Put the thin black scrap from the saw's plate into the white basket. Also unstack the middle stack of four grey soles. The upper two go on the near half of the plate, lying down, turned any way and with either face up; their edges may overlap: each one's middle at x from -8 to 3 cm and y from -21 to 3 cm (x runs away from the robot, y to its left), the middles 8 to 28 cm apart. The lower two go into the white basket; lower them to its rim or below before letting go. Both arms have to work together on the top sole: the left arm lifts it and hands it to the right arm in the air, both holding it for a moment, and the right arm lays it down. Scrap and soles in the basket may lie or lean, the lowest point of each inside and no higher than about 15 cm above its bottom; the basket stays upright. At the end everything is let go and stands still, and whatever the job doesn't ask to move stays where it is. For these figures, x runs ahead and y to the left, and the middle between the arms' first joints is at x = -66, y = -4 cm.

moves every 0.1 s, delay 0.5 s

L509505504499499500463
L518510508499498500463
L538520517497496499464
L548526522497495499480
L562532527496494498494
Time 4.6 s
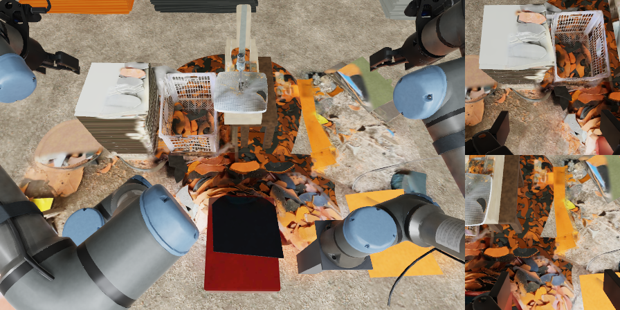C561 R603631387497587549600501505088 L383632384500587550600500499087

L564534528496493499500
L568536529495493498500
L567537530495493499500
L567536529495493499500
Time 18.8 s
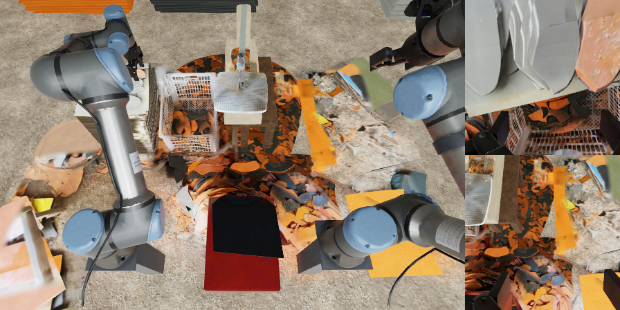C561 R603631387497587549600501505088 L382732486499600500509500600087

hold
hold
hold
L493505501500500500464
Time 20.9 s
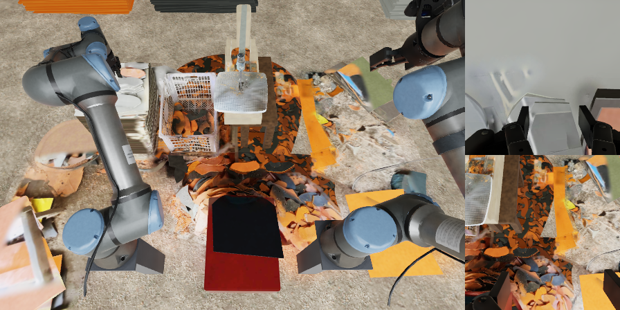C561 R603631387497587549600501505088 L352747490499600500512500599051

L500500499500500500460
L500500500500500500460
L500500500500500500460
hold
hold
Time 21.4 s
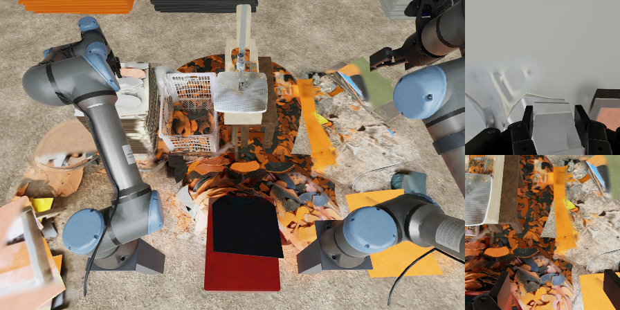C561 R603631387497587549600501505088 L352747490499600500512500599043

R494505503498504502500 L500490499
R488510505497508504500 L500480498
R477521511494515508500 L511469494
R470528514492520511500 L520465492500501501490
R461537518490525514500 L545472485500504501490
R458540519489528515500 L561480481500506501490
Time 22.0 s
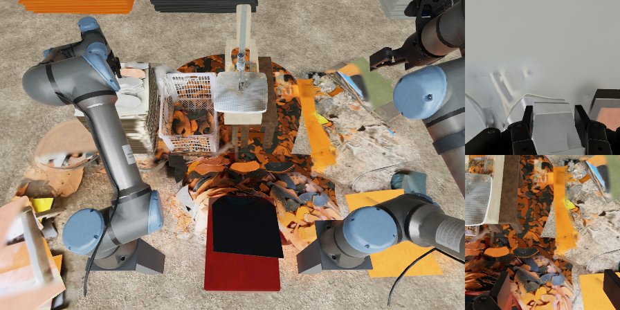C561 R603632387497587549600501504088 L352747490499600500512500599043

R456541520489529515500 L573486477500507500490
R456541520488529515500 L572486478501506500490
R455540519488528516500 L573486478501506500490
R456541520488528516500 L574486478501506500490
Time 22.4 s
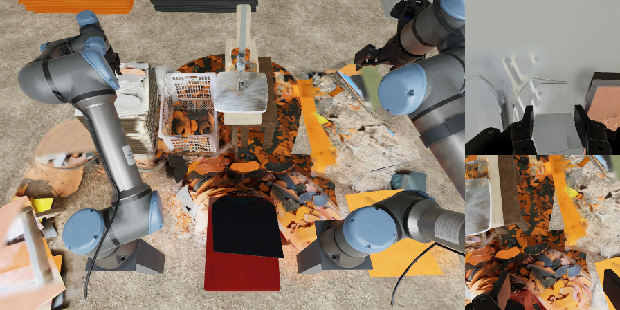C561 R595639391496590543598511485088 L357738488499600500513500599043

R456541520489529516500 L574486478500506500490
R456541520489529515500 L573486478500506500490
R456540519488529515500 L573486477501506500490
R456541520488528515500 L574486477501507500490
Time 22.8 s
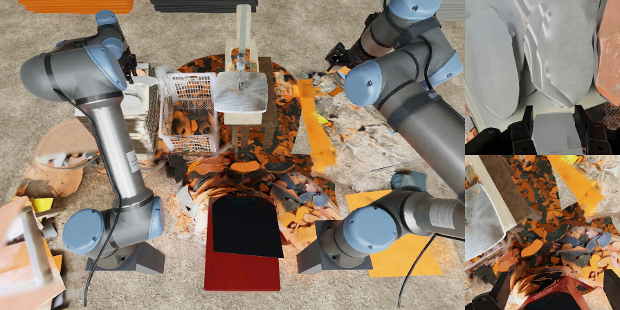C561 R580653398492594532583524449088 L381734479499600500521500598043

R456541520488528515500 L574487477501507500490
R455541520489529516500 L574487478500507500490
R455540519488529516500 L574487477500506500490
R456540519488529516500 L574487477500505500490
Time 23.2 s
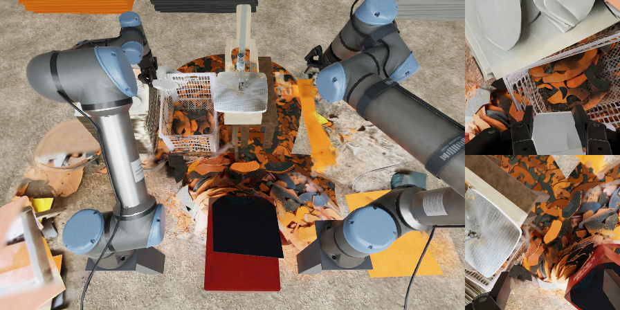C561 R566665405484595525558530424088 L404730471499600500527501596043

R456540520488528515500 L574490477501504500490
R456541520489528515500 L574492477501503500490
R453538521490525513500 L568495480
R450535521491521511500 L562496482
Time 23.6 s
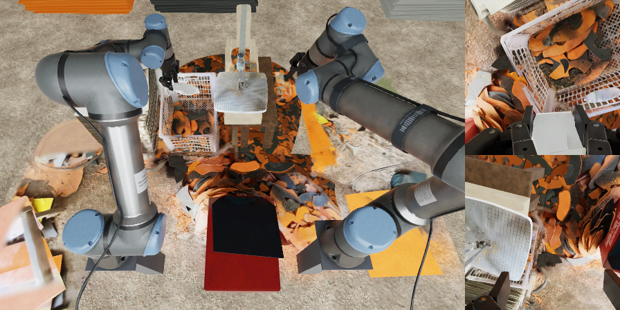C561 R550679413473594519521525406088 L430727462499600500535500594043

R443529524494514507500 L545497488
R438524527497509505500 L532499491
R439519526499504502500 L514499496
R443517524 L507499498
